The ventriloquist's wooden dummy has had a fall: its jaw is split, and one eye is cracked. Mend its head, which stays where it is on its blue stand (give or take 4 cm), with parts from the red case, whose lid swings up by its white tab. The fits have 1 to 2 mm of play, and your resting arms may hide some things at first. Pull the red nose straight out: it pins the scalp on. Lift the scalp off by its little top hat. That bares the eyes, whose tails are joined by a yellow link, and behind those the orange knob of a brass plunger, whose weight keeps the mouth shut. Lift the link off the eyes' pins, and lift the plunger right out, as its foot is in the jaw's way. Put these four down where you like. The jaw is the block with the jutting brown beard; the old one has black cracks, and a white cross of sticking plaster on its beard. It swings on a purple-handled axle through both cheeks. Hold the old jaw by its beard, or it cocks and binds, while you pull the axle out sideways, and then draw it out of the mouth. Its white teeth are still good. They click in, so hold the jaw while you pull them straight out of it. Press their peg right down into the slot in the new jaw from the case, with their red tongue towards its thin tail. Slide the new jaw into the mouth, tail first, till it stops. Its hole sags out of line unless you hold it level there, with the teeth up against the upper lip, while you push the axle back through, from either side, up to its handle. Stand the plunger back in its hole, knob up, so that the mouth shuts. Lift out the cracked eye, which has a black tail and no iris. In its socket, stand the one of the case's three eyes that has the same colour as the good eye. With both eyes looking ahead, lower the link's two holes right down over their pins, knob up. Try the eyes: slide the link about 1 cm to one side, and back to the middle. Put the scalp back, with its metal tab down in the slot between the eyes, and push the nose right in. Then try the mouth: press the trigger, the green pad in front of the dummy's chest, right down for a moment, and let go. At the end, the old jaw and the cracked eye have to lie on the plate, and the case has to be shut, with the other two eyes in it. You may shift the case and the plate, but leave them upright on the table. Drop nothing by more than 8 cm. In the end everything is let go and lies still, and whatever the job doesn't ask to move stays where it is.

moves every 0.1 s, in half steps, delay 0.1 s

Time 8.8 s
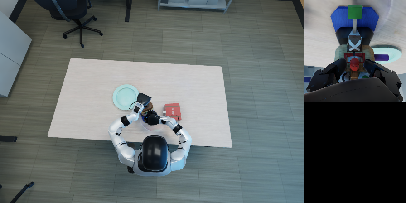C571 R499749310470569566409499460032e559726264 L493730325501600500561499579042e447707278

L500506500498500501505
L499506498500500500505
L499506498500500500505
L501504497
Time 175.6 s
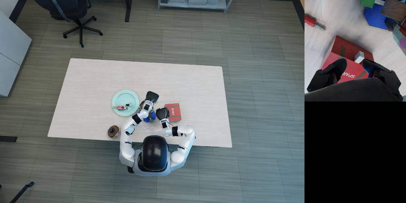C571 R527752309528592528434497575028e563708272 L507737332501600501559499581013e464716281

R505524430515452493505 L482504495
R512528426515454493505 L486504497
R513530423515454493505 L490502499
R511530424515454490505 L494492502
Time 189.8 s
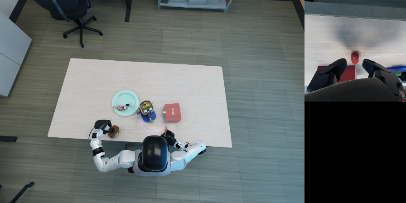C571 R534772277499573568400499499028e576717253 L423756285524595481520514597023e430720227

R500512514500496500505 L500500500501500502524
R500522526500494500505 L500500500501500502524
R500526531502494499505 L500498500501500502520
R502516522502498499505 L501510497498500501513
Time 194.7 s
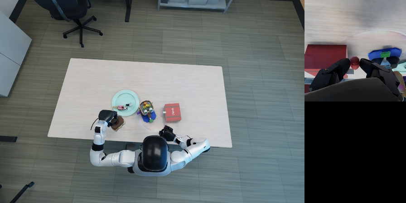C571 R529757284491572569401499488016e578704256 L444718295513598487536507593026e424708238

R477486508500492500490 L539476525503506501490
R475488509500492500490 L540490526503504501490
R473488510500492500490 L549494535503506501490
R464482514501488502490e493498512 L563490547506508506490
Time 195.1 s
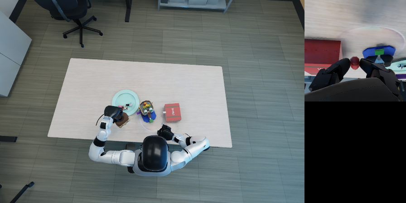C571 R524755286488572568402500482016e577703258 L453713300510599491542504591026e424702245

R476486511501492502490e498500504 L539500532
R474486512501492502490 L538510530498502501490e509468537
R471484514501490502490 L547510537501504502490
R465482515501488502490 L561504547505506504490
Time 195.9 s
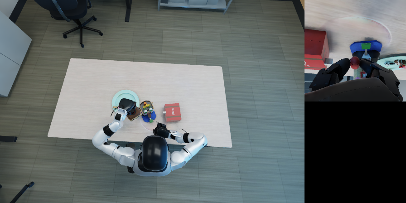C571 R515752288479572566404499471016e574703263 L474713311507599493554502584026e430698264

R476486518502494499490 L535500540507500507490
R477488519501494502490 L535500540507500507490
R477486524501494502490 L543496546509504506490
R471484528503492501490 L560490554512508507490
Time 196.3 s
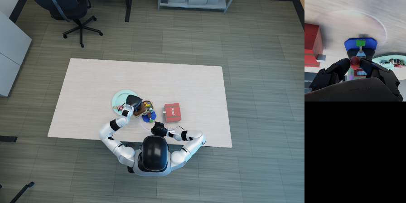C571 R511751290476572565406500466016e572702266 L483714317504600494558502582026e437699273

R479486523 L536492541509502506490
R481488526503498501490 L528502537510502505490
R482488531502498503490 L526506533510502505490
R478486533 L532504532512504504490
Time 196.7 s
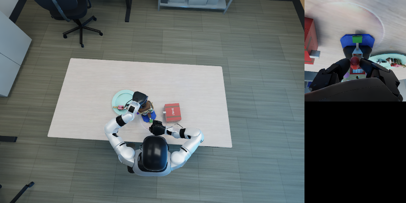C571 R508750293475572564407500463016e569701268 L490717322501600495561503579026e444700278

R483486532 L527500531512502504490
R487486525 L515494524511500502490
R487486525504500502490 L508496516508500502490
R487486525 L501496513508500502490
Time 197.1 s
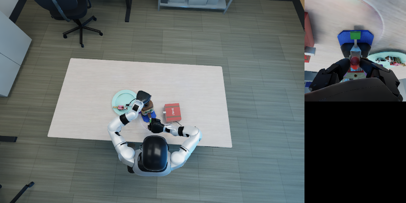C571 R506750296474573564407500462016e567701270 L493719324500600497562503579026e447701280

R487486527 L503500512509500499490
R489488528 L502502511507498500490
R489486528 L504502510507498500490
R488486529 L505500511507500500490
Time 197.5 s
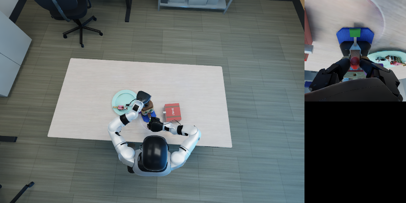C571 R505750299474573564408500462016e566702271 L493721324500600497562503579026e447703280

R489484524 L504498510507500500490
R490486518 L504492510507500500490
R492484514 L502488511507498500490
R494484513 L502488511507498500490
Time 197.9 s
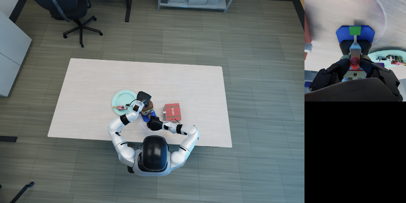C571 R504750300474573564408500462016e565702272 L493723324500600497562502578026e447703280

R494484513 L502488511507498500490
R494484513 L502486511507498500490
R495488510 L501488509507500500490
R496494505 L502490506
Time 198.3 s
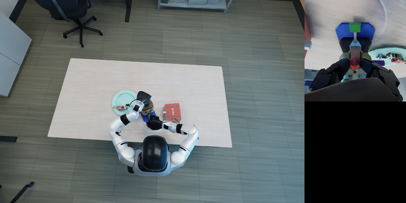C571 R504749301474572565407500462016e565701272 L493722325500600499562501579026e447703280

R498496501 L501494502
L501496502
hold
hold
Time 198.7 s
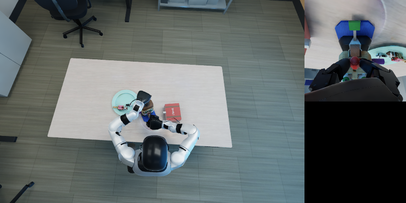C571 R504748302473571565407500462016e565701272 L493722326499600501562500579026e447703280

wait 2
L500502500
L500504500501502502490
L500512500
L499520498
L497526499
L499522498
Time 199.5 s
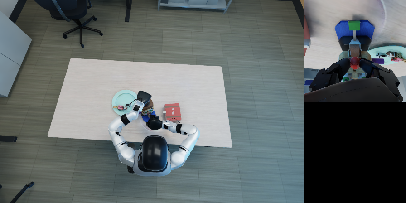C571 R504748302473571565407499462016e565701272 L493723326499600502562499578026e447704280

L499518498
L499520498
L497524499
L497524499
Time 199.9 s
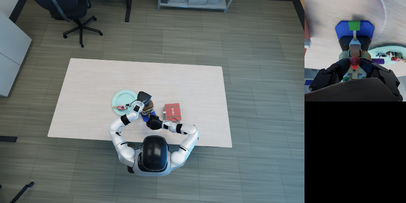C571 R504748302473571565407499462015e565701272 L493725326499600502563499578026e447705279

L496518498
L498512497
L500510496
L500512496
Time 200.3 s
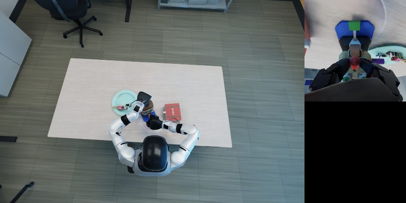C571 R504748302473571565407499462015e565701272 L493726326499600503562498578026e447706279

L500512496
L500510496
L501510494
L501506497
hold
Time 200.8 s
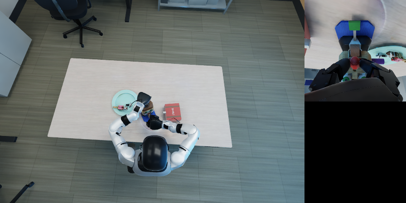C571 R504748302473571565407499462015e565701272 L493728326499600502562500578026e447706279

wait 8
L500502500
L500508500
L500512500
L500516500
L497516499
L496514500
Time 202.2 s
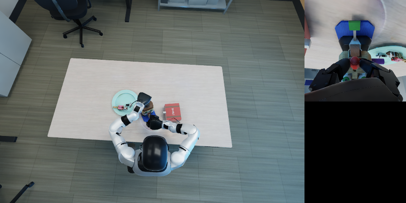C571 R504748302473571565407499462015e565701272 L493729326500600501563499578026e447707279

L496510500
L497508499
L497506499
L497506499
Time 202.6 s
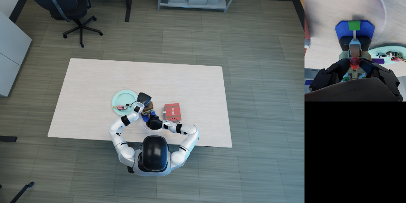C571 R504748302473571565407499462015e565701272 L493730326500600501563500578026e447707279

L498504501
hold
hold
R499502506
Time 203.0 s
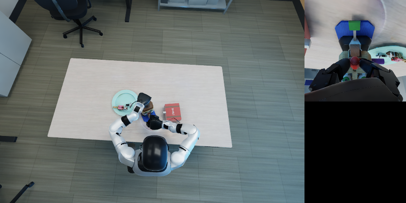C571 R504748302473571565407499462015e565701272 L493730326499600502563499578026e447707279

R498502511
R495502515
R495500515
R495500515
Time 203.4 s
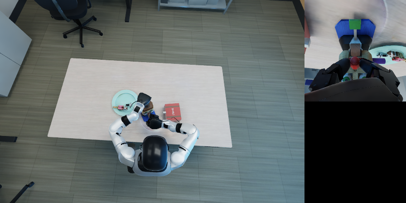C571 R503748304473571565407500462015e564701273 L493730326499600502563499578026e447707279

R495500515
R492500514
R492500514
R495498510
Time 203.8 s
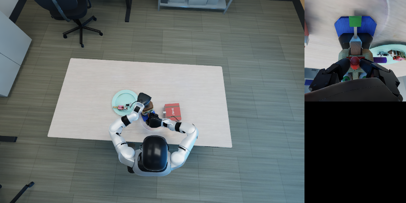C571 R502748306473571565407500462015e563701274 L493730326499600502563499578026e447707279

R497498507
R498498504
hold
hold
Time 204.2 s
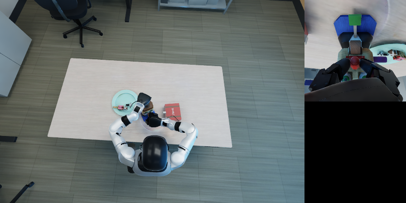C571 R502748306473571565407500462015e562701274 L493730326499600502563499578026e447707279

hold
hold
hold
hold
hold
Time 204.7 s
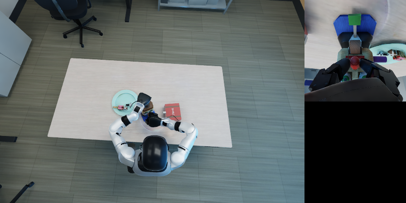C571 R502748306473571565407499462015e562701274 L493730326499600502563499578026e447707279

R497500507
R494500513
R493500519
R493500519
R495500515
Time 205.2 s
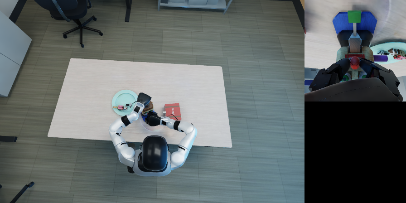C571 R501748309473571565407499462015e560702275 L493730326499600502563499578026e447707279

R496500512
R496500512
R495500510
R497496514
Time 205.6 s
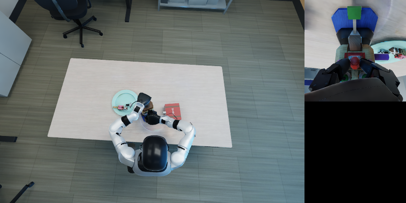C571 R500748311473571565407499462015e559702276 L493730326499600502563499578026e447707279

R499492513
R499492510
R499492510
R501492509
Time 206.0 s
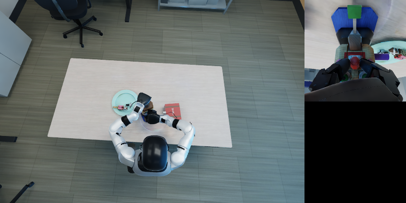C571 R500748311473573563408499461015e558701276 L493730326499600502562499578026e447707279

R500494507
R500494507
R500494507
R500494507
R500494507
R500494507503500501518 L499500498498500501528
R500494507503500501518 L499500498498500501528
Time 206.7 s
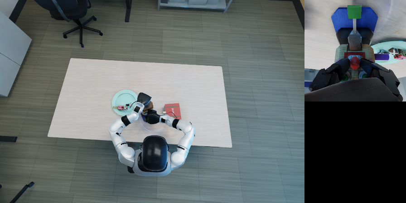C571 R500748311473573563408499461015e559701276 L493730326499600502562499578026e447707279

R505480490503500501514 L499484498500500500523
R514474463497500499509 L502460503502500496514
R518498443497498499508 L492438495502500496511
R516526435503494501507 L485418488505500497508
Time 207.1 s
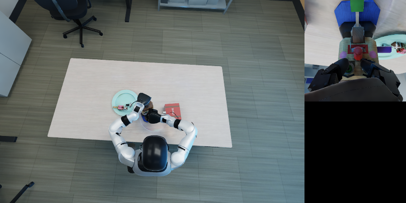C571 R502743310473570566407499464021e561700275 L492728325498600499562502578040e446706278

R512546445503494501506 L465436470505500497507
R513548456504494500505 L453460459505502497506
R509546466503496498505 L444476453505502497505
R509548466502496499505 L444482450505510497505
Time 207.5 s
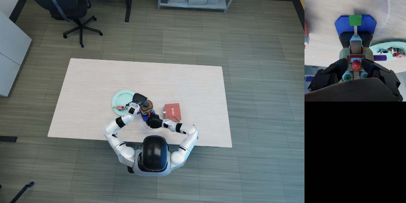C571 R504749304471567568407499462022e564703272 L483722319497600498561503579042e438702273

R509550466502496499505 L446484449507516496505
R513550468502496499505 L451486453507518496505
R508534476502494499505 L477482472507514496505
R506538480502494499505 L484488479508522495505
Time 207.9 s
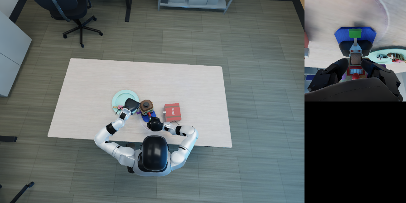C571 R505755301470565570407499462022e564709271 L473723311497600498566503575042e429700262

R503546479501494497505 L481498481507526496505
R505552478499496498505 L472504478503526498500
R507538481499496498505 L485494488507520496500
R502532489499496498505 L488494493506518494500
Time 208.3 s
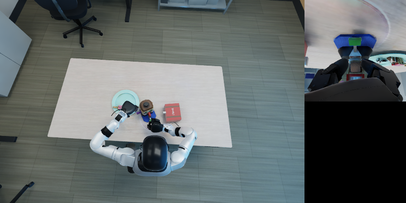C571 R505760300469563571408499462022e563712270 L469724307498600499575502567042e426697256

R500530493498496497505 L490496495504516495500
R498532494495496496505 L488498496503514498500
R500530496495498496505 L491496496503512498500
R500528496494498499505 L491498496503510498500
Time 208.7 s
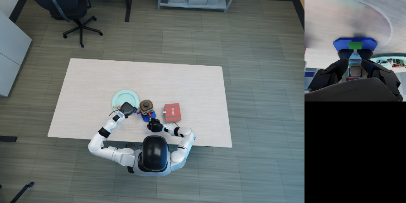C571 R505763301469562572408500461022e561715270 L467726305499600500581501559042e425695253

R498528494494496499505 L488498496503510498500
R501528494493496497505 L488498496503510498500
R501524490493498497505 L493494500503506498500
R503520486493498497505 L497492502
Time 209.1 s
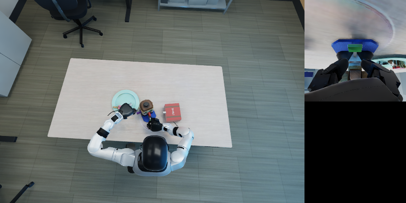C571 R504765302469562572408499461022e560717270 L466727304499600500585501553042e425694252

R502516485493498497505 L498490504
R502514485493498497505 L498490504
R502514485493496497505 L499492506
R502512485494498499505 L499492506
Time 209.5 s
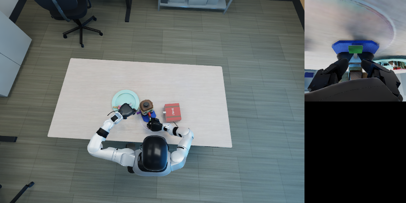C571 R504766302469562572408499461022e559717270 L465727304499600500585500553042e425694252

R501512487496498498505 L498494504
R501508490496498498505 L499494503
R500504493499498498505 L501496502
R500502496499498498505
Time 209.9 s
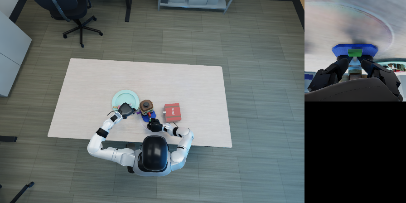C571 R504767301469564570408499460022e559717270 L465726304500600501585499553042e425694251

R500500500500500500505
R500500500500500500505
R501500502500500500505
R501500502500500500476
R500500500500500500476
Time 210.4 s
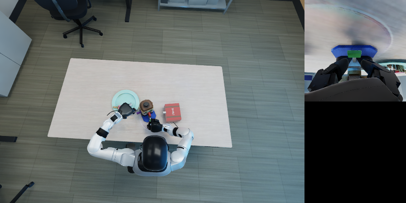C571 R504767300469564570408499460018e559718270 L465726304500600501585499553042e425694251

R497508507500500500484
R494516513
R498522511
R501522509
